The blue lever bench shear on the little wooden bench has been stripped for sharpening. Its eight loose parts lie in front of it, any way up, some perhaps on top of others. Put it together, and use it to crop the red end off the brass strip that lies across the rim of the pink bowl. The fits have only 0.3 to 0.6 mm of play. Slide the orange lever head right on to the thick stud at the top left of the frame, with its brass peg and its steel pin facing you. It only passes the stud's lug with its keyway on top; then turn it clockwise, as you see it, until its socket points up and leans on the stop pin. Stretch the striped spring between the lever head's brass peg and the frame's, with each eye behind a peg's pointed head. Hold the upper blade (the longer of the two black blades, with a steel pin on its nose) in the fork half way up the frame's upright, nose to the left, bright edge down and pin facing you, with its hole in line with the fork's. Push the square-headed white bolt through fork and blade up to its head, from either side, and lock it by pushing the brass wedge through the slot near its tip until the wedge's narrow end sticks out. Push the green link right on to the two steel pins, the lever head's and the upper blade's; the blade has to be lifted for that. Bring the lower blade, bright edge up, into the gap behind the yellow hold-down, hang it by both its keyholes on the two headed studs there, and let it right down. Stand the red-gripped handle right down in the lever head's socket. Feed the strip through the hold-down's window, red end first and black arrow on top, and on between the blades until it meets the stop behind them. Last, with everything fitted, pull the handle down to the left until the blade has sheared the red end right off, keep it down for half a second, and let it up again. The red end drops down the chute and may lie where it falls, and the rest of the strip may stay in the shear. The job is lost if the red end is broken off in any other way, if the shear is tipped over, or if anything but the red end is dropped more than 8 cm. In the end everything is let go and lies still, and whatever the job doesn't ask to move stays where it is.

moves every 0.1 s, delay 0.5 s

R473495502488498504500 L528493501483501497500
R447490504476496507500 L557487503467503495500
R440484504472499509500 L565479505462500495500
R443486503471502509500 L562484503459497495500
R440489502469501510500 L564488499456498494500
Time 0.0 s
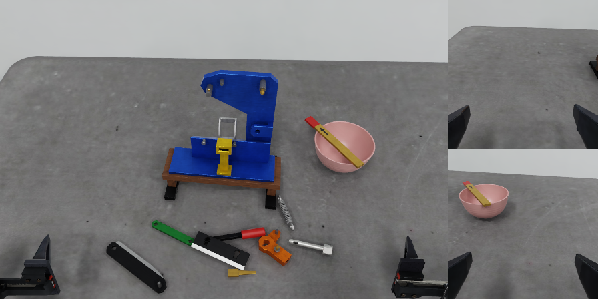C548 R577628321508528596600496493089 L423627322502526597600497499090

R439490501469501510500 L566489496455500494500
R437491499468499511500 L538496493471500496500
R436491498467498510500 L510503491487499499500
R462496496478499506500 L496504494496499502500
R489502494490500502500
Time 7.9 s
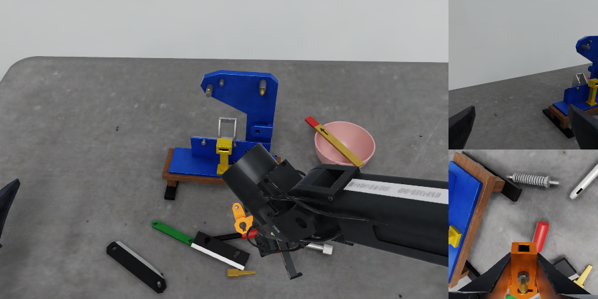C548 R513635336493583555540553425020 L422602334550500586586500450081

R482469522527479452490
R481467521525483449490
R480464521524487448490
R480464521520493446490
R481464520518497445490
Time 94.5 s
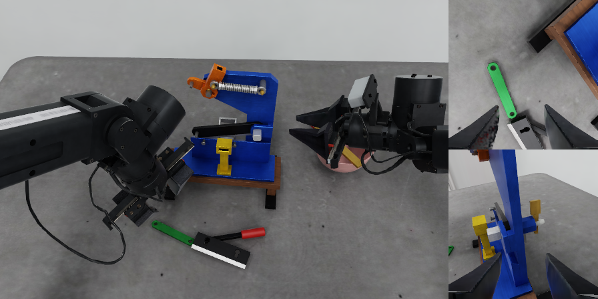C548 R529615367413524543546509588043 L475637343514597519566477572037

R498486496504498502500 L498500495
R497488495504497501500 L498500495
R497488495504497501500 L499500496
R496488494505496500500 L499500497
R496491495504497500500
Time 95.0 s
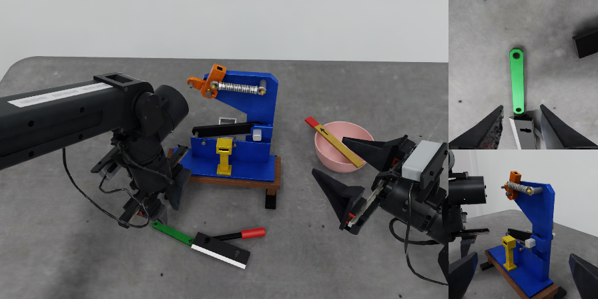C548 R536605343426503568568503574079 L476643341516598491548500588031

R498495497502498500500
R499497499
R499498499
hold
hold
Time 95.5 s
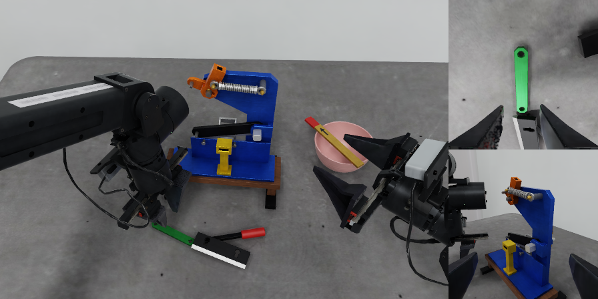C548 R536603342426501567567502574079 L475643340515598489548502588031

hold
hold
L503518500
L505535499501500501500
L505532500
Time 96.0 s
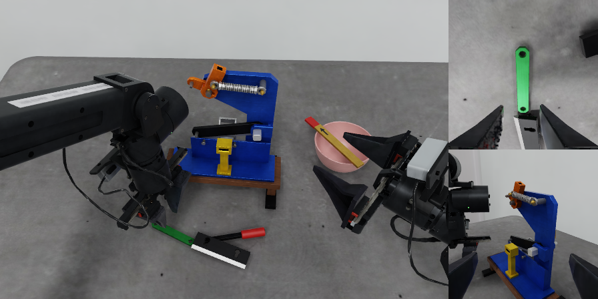C548 R535602342425500566566501575079 L475643340515598489548502588031

L504521502
L502510504
L501509503
L500506502
L500505501
L500504501
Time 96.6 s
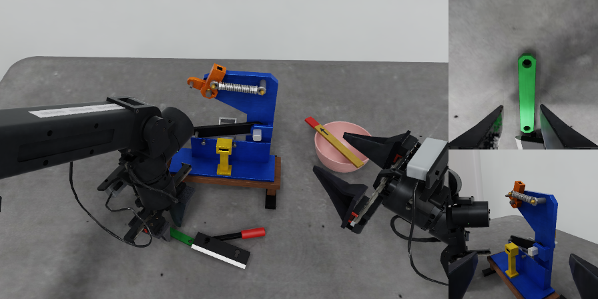C548 R535602342425500566566501575079 L476653339515598490548502588031

L500503501
L499503502
L499503502
L500503501
L500503501
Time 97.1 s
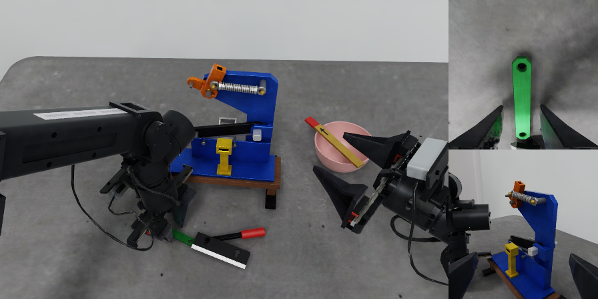C548 R535602342425500566566501575079 L477654339515598490548502588031

L499502501
L499500501
L499498501
L499499501500500500470
L499499501500500500470
L499499500500500500484
L499499499500500500488
L499499500500500500488
L499499500500500500488
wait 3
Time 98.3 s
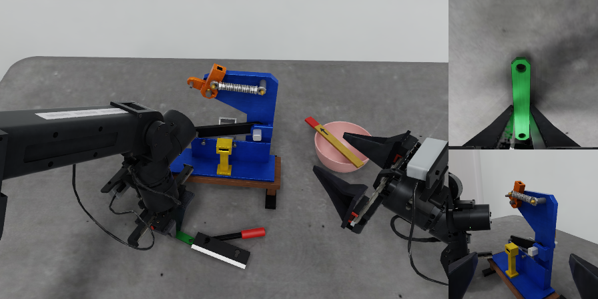C548 R535602342425500566566501575079 L477654340514598491548501588014

hold
L491497503
L483495507
L484478507
L490460504
L503458510519511508490
L510467517536520518490
L517472523546526523490
L517471528549526523490
L514468532551526523490
L517464532551526523490
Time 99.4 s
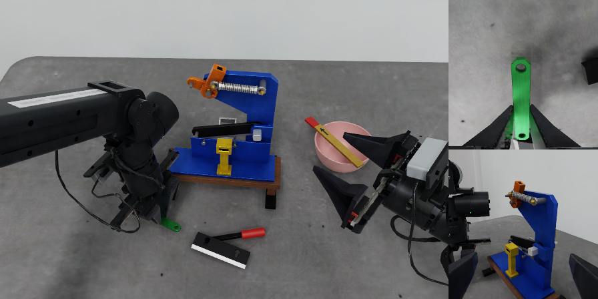C548 R535602342425500566566501575079 L470644343510599497550498587014

L519461532552526522490
L521458531552527521490
L523454530553527521490
L524450528554528521490
L518461526536518513490
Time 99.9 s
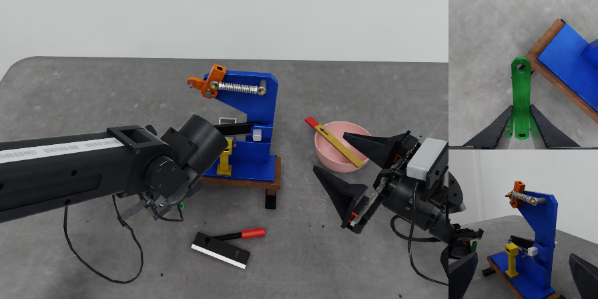C548 R535602342425500566566501575079 L476635351488579560585477548014

L513469525518509504490
L510481515507504499490
L507492505503503499490
L506496500502503499490
L506494500502502498490
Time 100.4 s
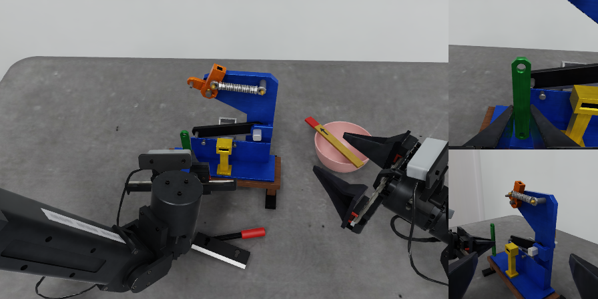C548 R535602342425500566566501575079 L484623364508511599600499492014

L506494500502502498490
L506494499502502498490
L505495499502502498490
L503497500
L501498500
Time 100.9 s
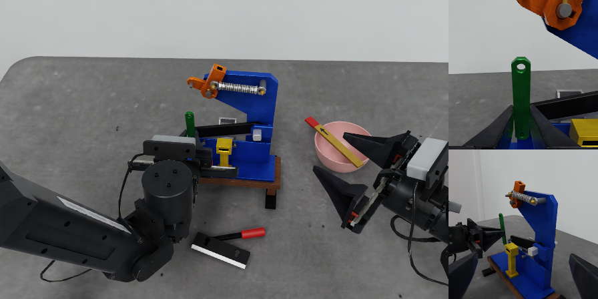C548 R535602342425500566566501575079 L485619368509507599600501491014

hold
hold
L500499502
L500499504
L500500503
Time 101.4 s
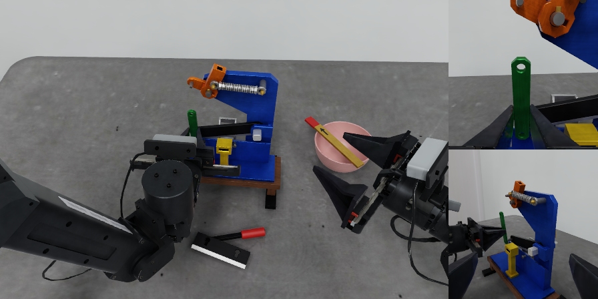C548 R535602342425500566566501575079 L486618368511505599599499489014

L499502502
L499502501
hold
hold
L498501501499498500490
L498501501
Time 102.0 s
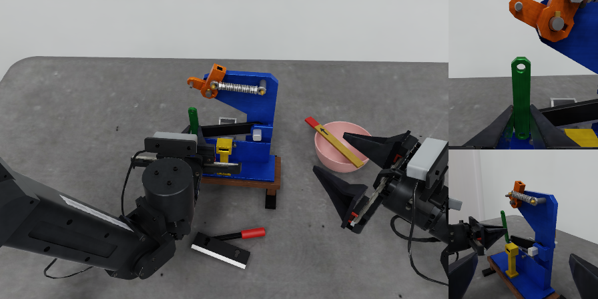C548 R535602342425500566566501575079 L486617369511505599599499489014

L498501500
hold
hold
hold
hold
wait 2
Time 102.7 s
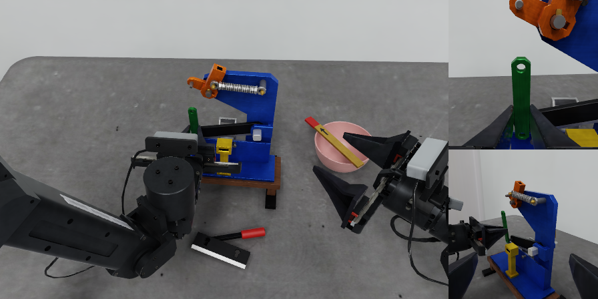C548 R535602342425500566566501575079 L486618369510505599599499490014

L500500501
hold
L501500502
L501500502
L500500503
L500501503
L500501503
L500501503
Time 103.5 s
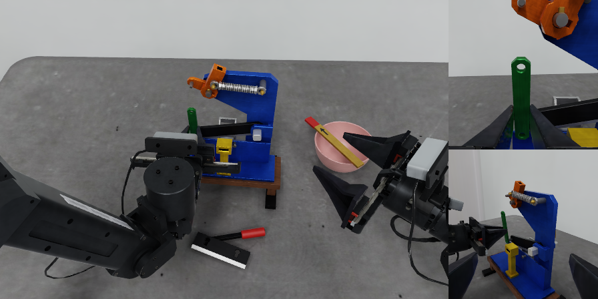C548 R535602342425500566566501575079 L486618370510506599600499490014

L500501503
L500500502
hold
hold
L500498501
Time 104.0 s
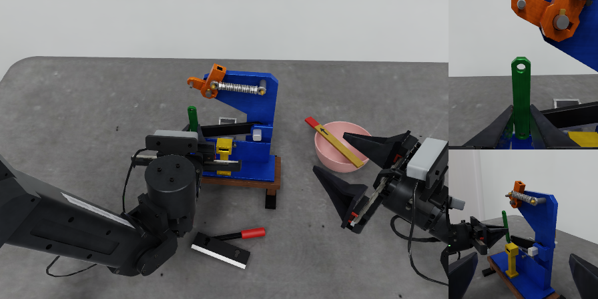C548 R535602342425500566566501575079 L486618370510506599600499491014

L499495501
L499493500500500501490
L499490500
L499488500
L499488500
L499487500502499500490
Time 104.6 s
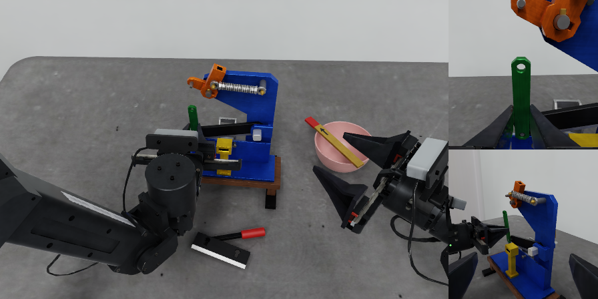C548 R535602342425500566566501575079 L486618371510506599600499490014

L500487499
L500487499
L500487499
L500486499
L500486499
